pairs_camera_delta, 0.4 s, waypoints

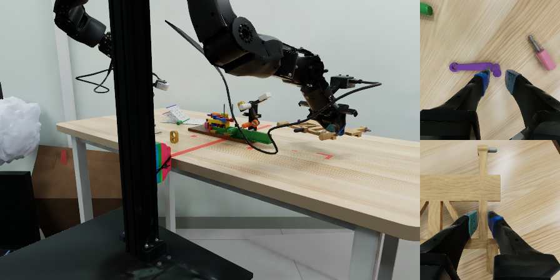R 319 -20 738, 57 67 48, 45 23 -86, 12. L -213 -81 1035, 26 93 25, -2 26 -97, 22. Camera 230, 0 -97 -25

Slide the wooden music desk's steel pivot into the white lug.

R: position x=+4 y=-3 z=-3 rotation rx=+0.0 ry=+1.5 rz=-0.5 grip=-12 | L: position x=-1 y=+0 z=+0 rotation rx=+0.1 ry=-0.1 rz=-0.1 grip=-1
